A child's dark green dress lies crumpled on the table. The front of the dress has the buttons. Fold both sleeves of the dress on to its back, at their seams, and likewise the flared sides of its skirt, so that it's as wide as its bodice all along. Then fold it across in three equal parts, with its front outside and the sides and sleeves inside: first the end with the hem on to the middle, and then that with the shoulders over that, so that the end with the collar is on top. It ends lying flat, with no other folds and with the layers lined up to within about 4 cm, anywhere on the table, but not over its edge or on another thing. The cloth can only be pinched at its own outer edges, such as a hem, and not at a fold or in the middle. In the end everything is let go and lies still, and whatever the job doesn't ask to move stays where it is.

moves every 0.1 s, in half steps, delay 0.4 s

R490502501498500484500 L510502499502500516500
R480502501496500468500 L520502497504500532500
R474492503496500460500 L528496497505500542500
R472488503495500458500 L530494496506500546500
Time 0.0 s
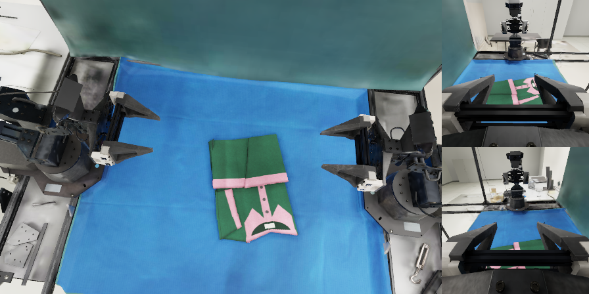C567 R557642304400501510510501600068 L471639314599505491491498400068

R488484503496500470500 L537514482505500542500
R505480503497500482500 L543534468504500538500
R511478501498502492500 L537534461507504527500
R513476503499502496500 L538536457510506524493
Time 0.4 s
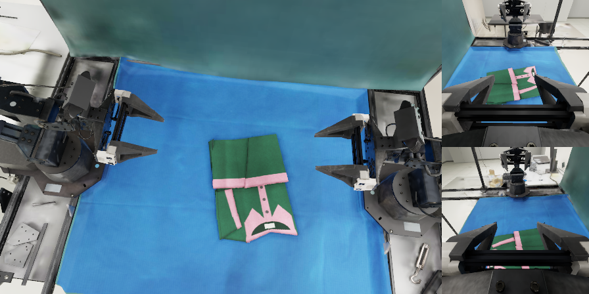C567 R554645304403525509509501600068 L474641314595529492492498400068

R517472502499502496500 L542538456509504527493
R515474500 L537534459506504523495
R515474500499502498500 L538534457507504525495
R515474500499502496500 L542536456505502528500
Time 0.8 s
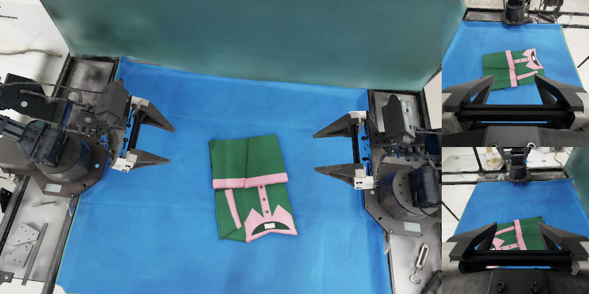C567 R555645303407536508509501600068 L481649309587548494494497400065

R514474498 L537532459504502524500
R515474496499500496500 L536534455502502524500
R516474498499500496500 L539536452501502527500
R514476496 L536530457502502524500
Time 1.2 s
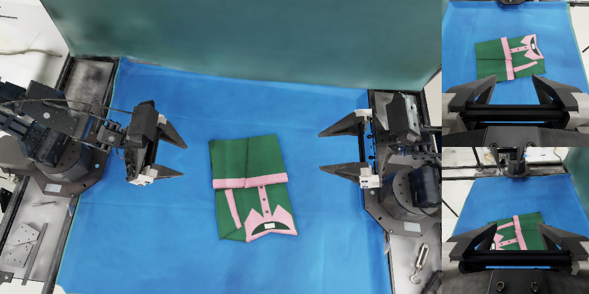C567 R558644303409541509510501600068 L487658303577564495494500400058

R514476496499500498500 L538528455502504524493
R517474495499500496500 L539534452503504526493
R515476496 L536526455502502522500
R516476498497500497500 L535528454502502522495
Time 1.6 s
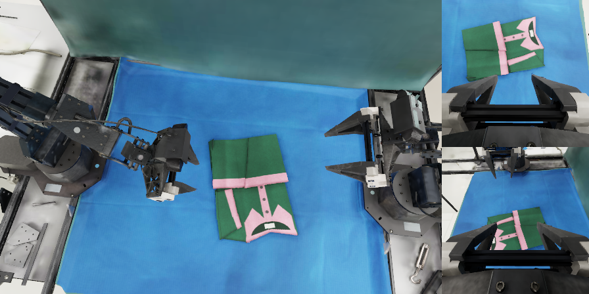C567 R561643303411545509510500600068 L494667297564577497494501400057

R516474498498500494500 L541532450502502524500
R516474498 L535526454501504520500
R520474499498500494500 L535528454499504513494
R526474497498500492500 L537534453499504504494
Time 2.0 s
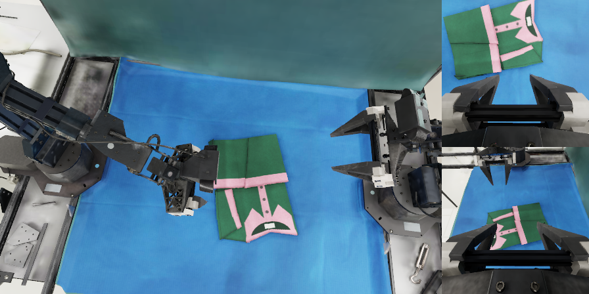C567 R564642302414550508509500600068 L500676292550587499494502400049

R528474497499502490500 L539540451499504502500
R530474496499502488500 L541540450498502501494
R530474494499500488500 L543538451498502501494
R528474497499500490500 L541534452
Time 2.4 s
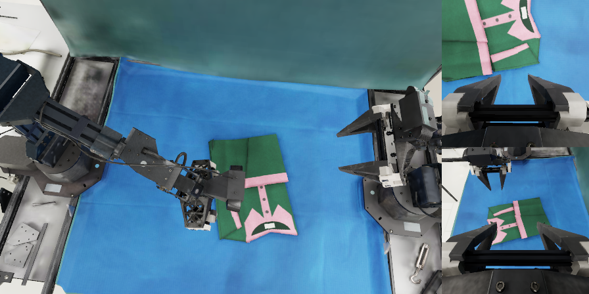C567 R567641302417556507509500600068 L506685286538592500494503400042

R520476499 L531514461497504497500
R518480497499500496500 L526506466497504497494
R516480498499500496500 L527500468497502497494
R514480496499500496500 L525500469
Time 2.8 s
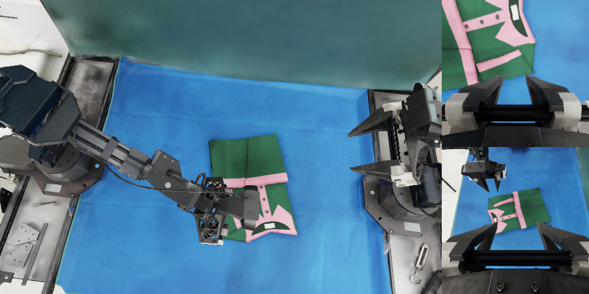C567 R573639301423563507509499600068 L512697280534594501494503400036

R512480497 L521496470497502497500
R508482498499500498500 L520492472
R508482498 L518486473
R506482500 L516484475
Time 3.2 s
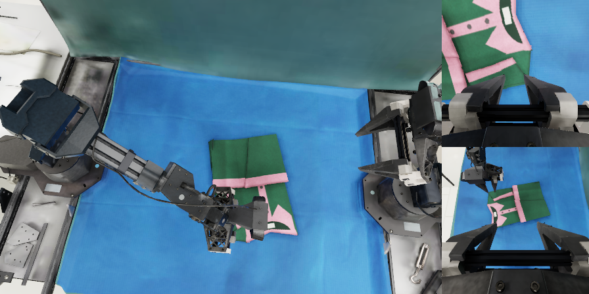C567 R576638301426567507509499600068 L515703277532595501493503400031

R504484499498502501500 L514484476499502496500
R506484498 L514484476
R506482498500500500500 L514482476497504495500
R504486499 L511476480497504495500
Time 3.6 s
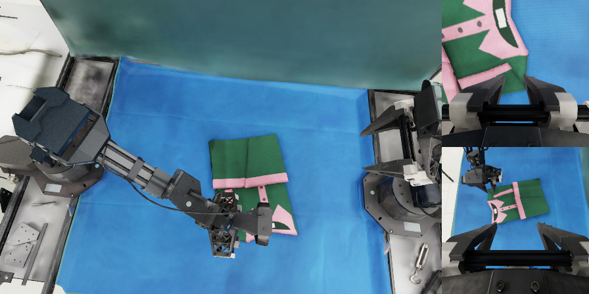C567 R577637301428569507509499600068 L517706275531595501493503400031

R500484500 L510472483496502493500
R498486501 L510468485496502493500
R498488501 L509470485498502492500
R498488501 L509470485498504492500
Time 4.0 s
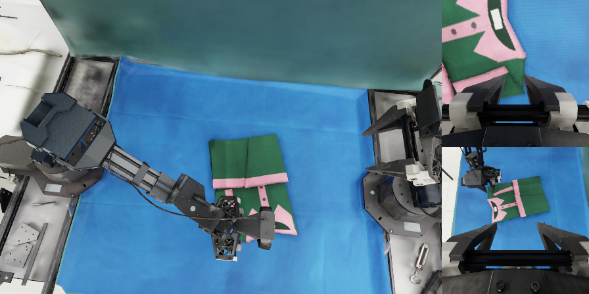C567 R578637301429570507509499600068 L518709273530595501493503400031

R498490501 L509470485497504495500
R500494500 L507470486497502495500
L506474492
L503480495
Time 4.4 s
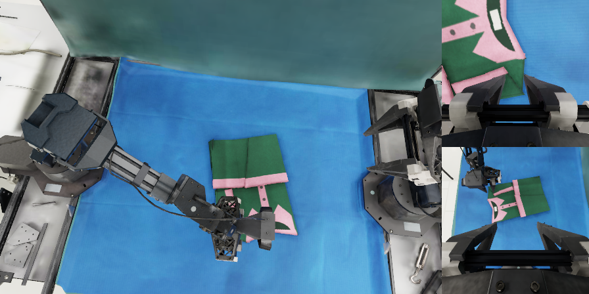C567 R578636301429570507509499600068 L518708273530595501493503400031

L501488498
L502494499
hold
hold
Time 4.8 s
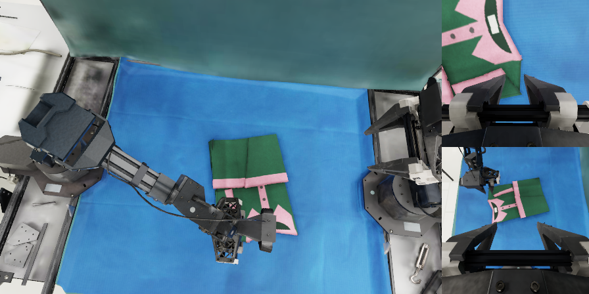C567 R578635301428569507509499600068 L519706271532595500492502400031

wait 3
L503510497500502500500
L506518492500504500500
L506526492
L504530491502506501500
L500530494502506501500
L501528496
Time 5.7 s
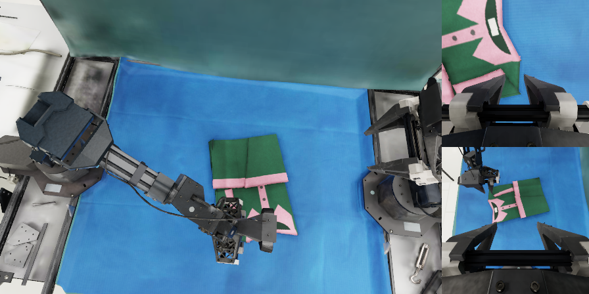C567 R578635300428569507509499600068 L520704271534594499492502400031

L498534501
L498536501
L496534501
L495530503
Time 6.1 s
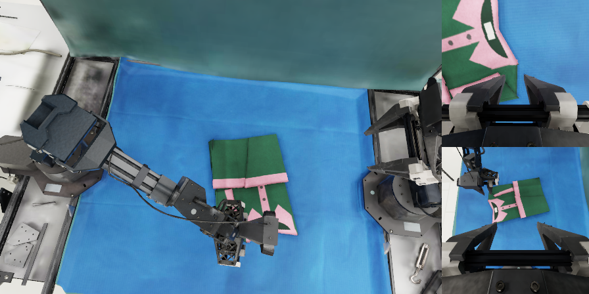C567 R578635300428569507509499600068 L521706270534594498491502400031

L493526504
L493524504
L493524504
L493524504
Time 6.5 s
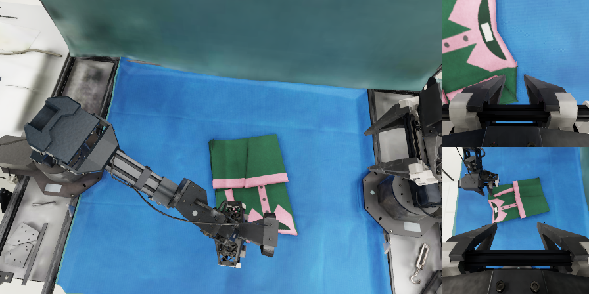C567 R578635300428569507509499600068 L521708269535594498490502401031

L493522504
L493518504
L494512502
L496508501
L496506501
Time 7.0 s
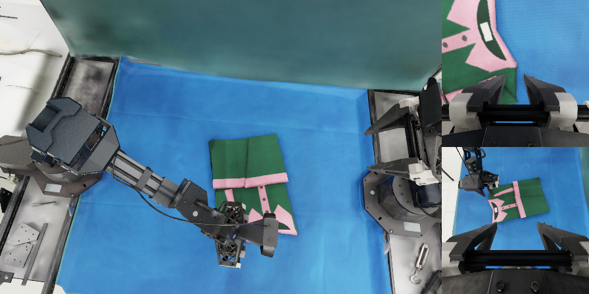C567 R578635300428569507509499600068 L521709269534594498490502401031

L496504501
L498504501
hold
hold
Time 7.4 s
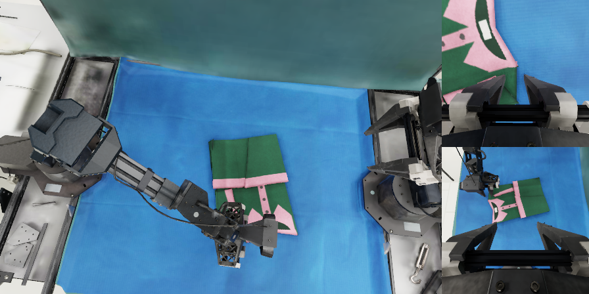C567 R578635300428569507509499600068 L521711270533594499490502401031

hold
L500502500
L500508500
L500508500
L498506501
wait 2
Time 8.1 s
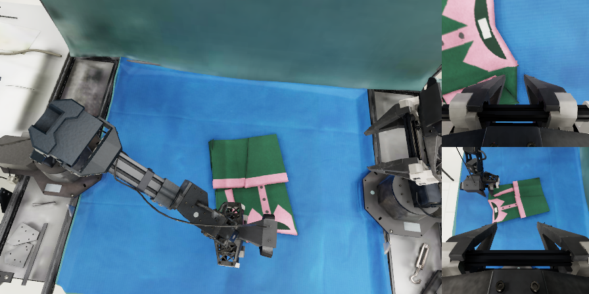C567 R578635300428569507509499600068 L521711270533594499489502401031

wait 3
L500506500
L500512500
L500510500
hold
L498504501
